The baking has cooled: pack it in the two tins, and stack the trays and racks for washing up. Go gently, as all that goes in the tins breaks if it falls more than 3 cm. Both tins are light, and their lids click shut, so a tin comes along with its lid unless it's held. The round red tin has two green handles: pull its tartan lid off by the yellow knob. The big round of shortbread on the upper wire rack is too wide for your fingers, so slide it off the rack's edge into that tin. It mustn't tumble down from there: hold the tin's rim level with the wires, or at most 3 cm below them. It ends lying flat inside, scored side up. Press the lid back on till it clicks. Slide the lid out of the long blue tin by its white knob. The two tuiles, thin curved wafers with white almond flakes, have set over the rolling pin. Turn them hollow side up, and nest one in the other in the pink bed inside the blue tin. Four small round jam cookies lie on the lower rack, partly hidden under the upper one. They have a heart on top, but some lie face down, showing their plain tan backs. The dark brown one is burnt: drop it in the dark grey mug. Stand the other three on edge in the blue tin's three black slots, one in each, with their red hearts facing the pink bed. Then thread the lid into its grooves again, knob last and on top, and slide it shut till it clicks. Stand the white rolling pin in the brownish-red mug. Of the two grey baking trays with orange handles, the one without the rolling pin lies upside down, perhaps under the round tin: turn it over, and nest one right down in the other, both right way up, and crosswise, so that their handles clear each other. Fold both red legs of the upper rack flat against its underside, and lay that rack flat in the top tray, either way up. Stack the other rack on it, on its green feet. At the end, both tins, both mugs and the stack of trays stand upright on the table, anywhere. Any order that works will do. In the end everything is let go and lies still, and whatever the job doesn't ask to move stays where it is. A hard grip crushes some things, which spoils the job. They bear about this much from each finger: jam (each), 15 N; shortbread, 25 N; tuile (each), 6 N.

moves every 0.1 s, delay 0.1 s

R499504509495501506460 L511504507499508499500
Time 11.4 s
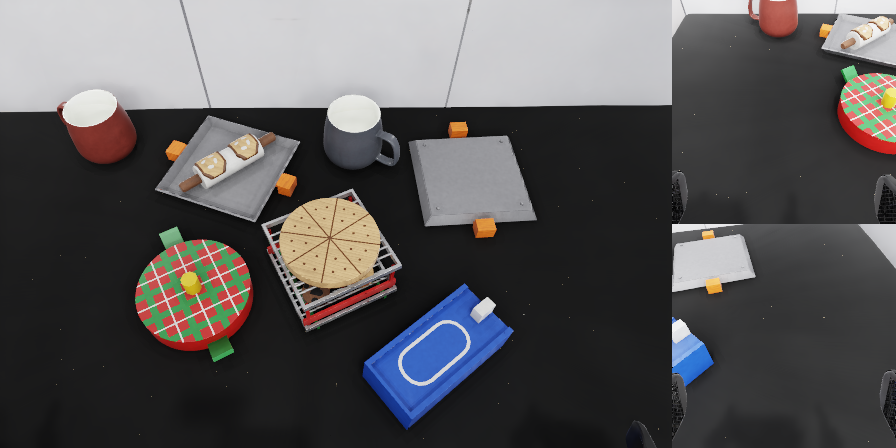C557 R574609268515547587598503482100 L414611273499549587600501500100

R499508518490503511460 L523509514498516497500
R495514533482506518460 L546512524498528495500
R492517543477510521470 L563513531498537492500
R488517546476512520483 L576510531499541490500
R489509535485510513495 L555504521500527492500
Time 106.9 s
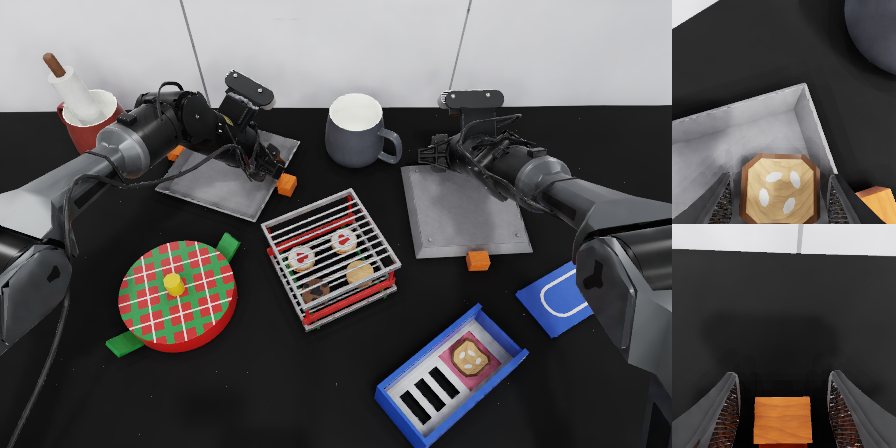C557 R547653387496567574600500506044 L474652380535583544578501437045

L499501500499500500495
L499502499
L499502498
L498502498
L498501498
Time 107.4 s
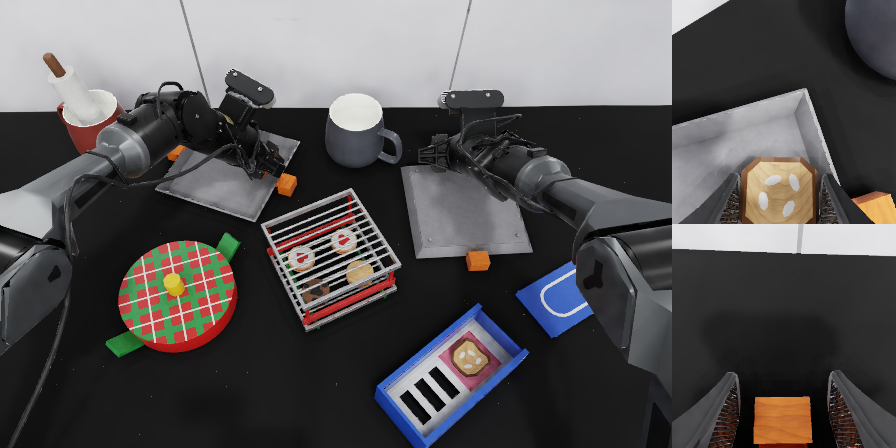C557 R547653387496567574600500506044 L474651380535582544578500437041

L499501498
L499501498
L499501499
hold
hold
hold
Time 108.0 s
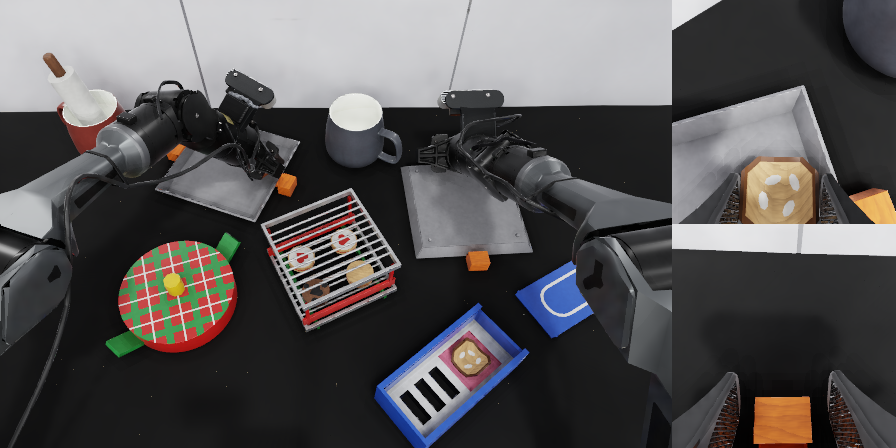C557 R547653387496567574600500506044 L475651379535583544578500437041

hold
L499494500
L499486500
L499479499
L500473500
L507466492502501499500
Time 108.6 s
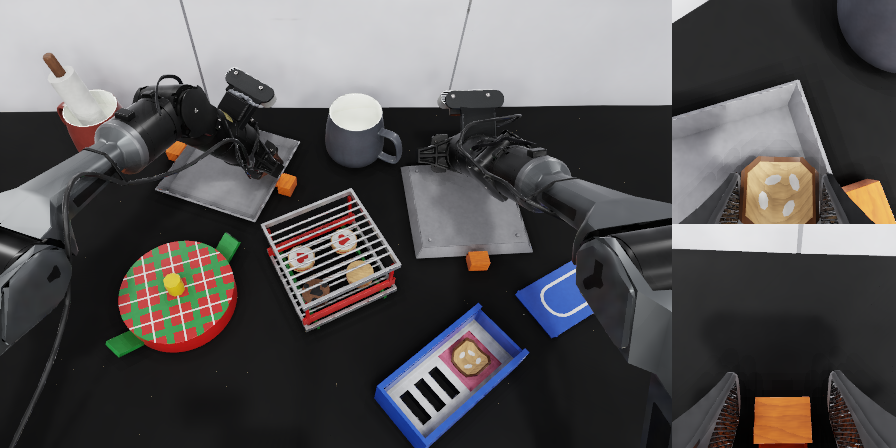C557 R547653387496567574600500506044 L474650378535584541577499436041

L514461484503503498500
L525459470502506498500
L533461458501508499500
L539467450499509499500
L541471448499509499500
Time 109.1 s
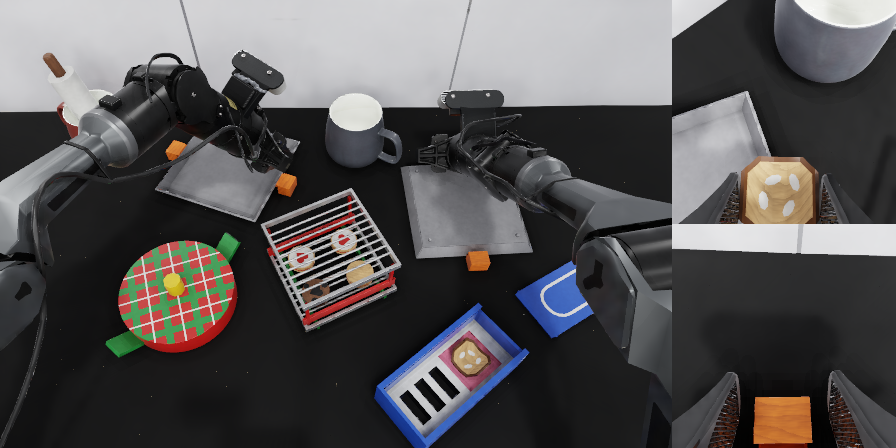C557 R547653387496567574600500506044 L481636368538584539572499431041

L541475448499508499500
L541478448500507499500
L541481448500506499500
L542484448500506499500
L543488448500505499500
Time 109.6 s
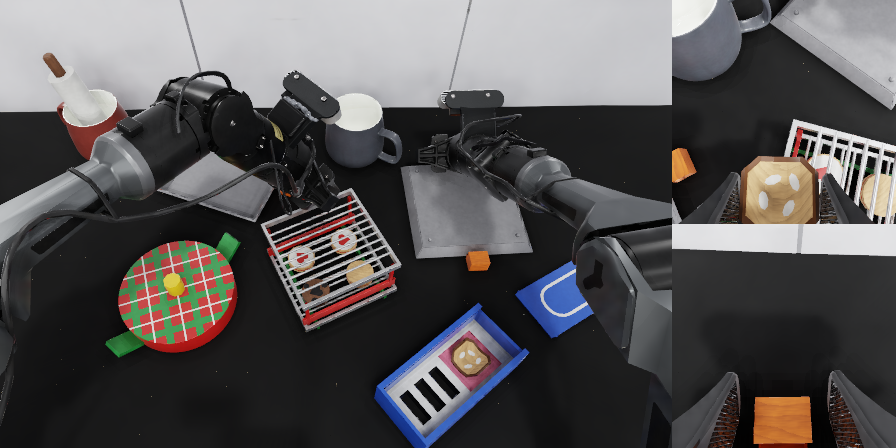C557 R547653387496567574600500506044 L500628344543585531563497422041

L544491449500505498500
L545495449500504498500
L545497451501503498500
L547500453502501497500
L548503455503500497500
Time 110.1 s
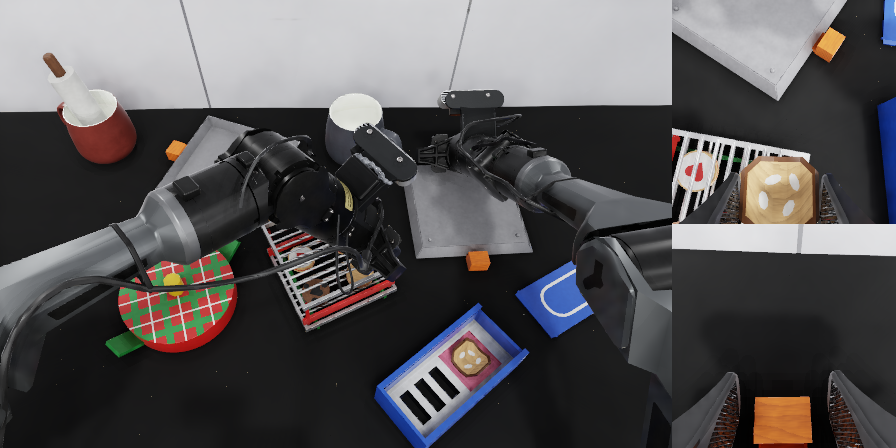C557 R547653387496567574600500506044 L515628324544586527558496419041

L549510457503499497500
L549517458503499497500
L547520463503498497500
L546519467504498496500
L537514476504497495500
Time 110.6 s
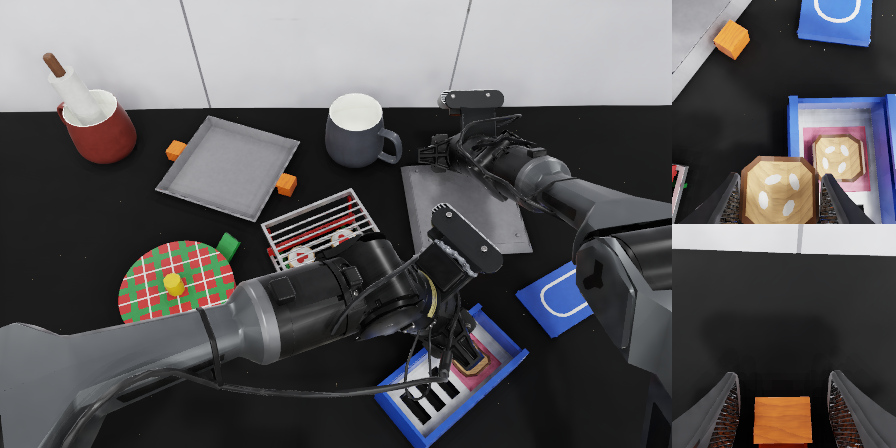C557 R547653387496567574600500506044 L533636306542586529558499419041

L530510484504498495500
L519502492503499495500
L513496497502500496500
L509492499502500496500
L508492499502500496500
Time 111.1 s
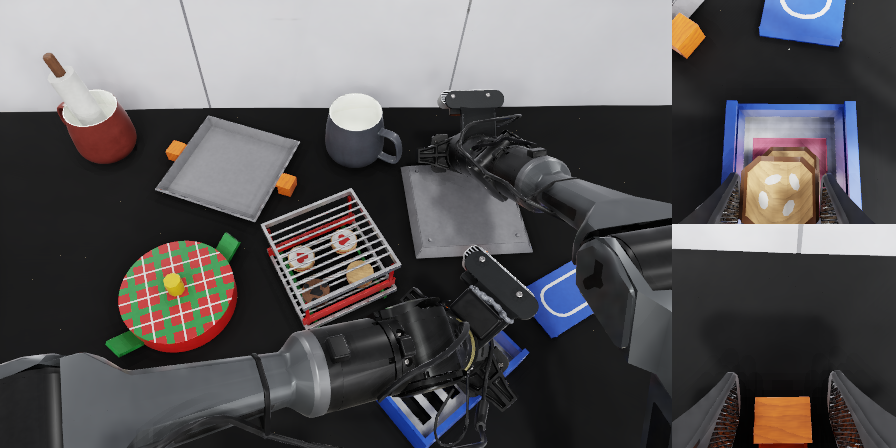C557 R547653387496567574600500506044 L540641301542585533561501421041

L507493499501500496500
L507494499501501497500
L506495498501501497500
L505496499
L503497499
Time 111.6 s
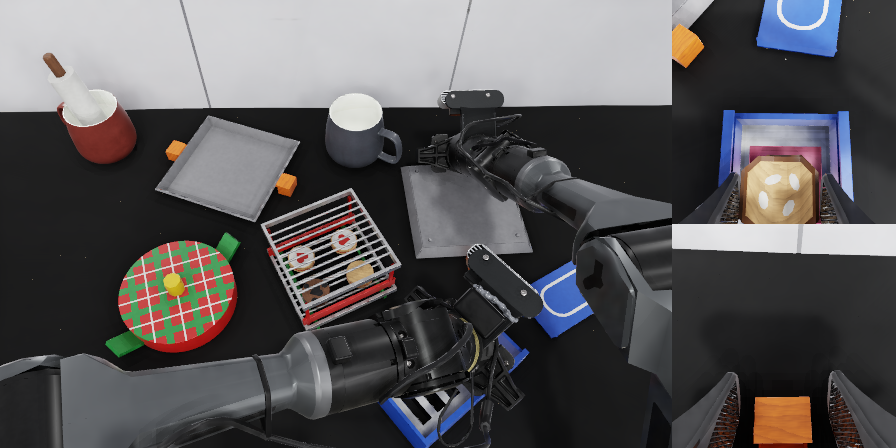C557 R547653387496567574600500506044 L541640300544584533561500421041

hold
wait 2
L500505501499500501500
L500511501498499502500
L500515501498499502500
L499518501497499503500
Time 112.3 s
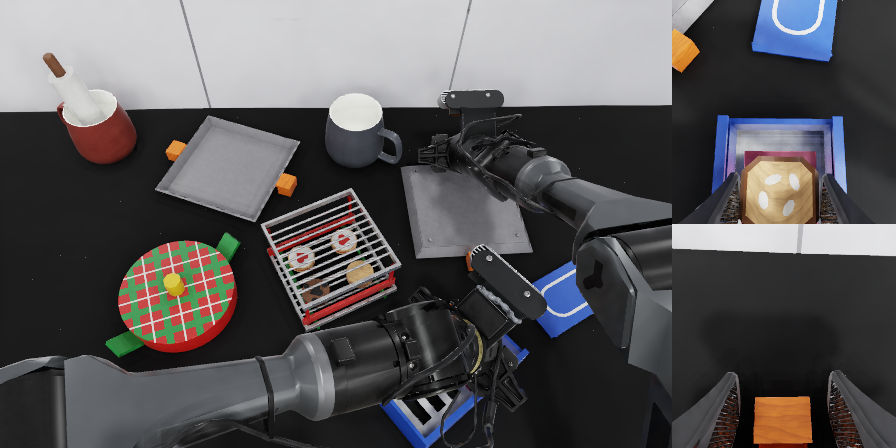C557 R547653387496567574600500506044 L542641300544583533561500420041

L499516501498499502500
L499514501
L499512502
L498513501
L497512501
